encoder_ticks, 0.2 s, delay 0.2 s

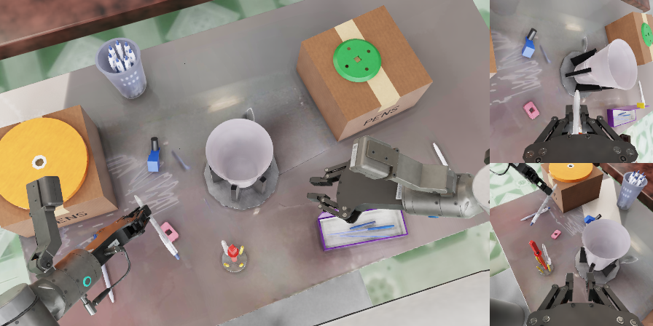R joints 12 81 -66 -128 42 3 1, 260 -109 270, 42 71 -57, 86 -51 0, 17. L joints -10 71 62 -110 -97 3 1, 330 156 189, 49 -60 -63, -16 -77 61, 9. Camera 117 51 1045, 27 -9 -96, -32 -95 0
2186,2965,1298,596,2523,2079,2065,17,1936,2851,2756,800,943,2080,2055,9

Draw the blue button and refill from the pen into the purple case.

2186,2965,1298,596,2523,2079,2065,18,2010,2782,2738,805,941,1922,1949,0
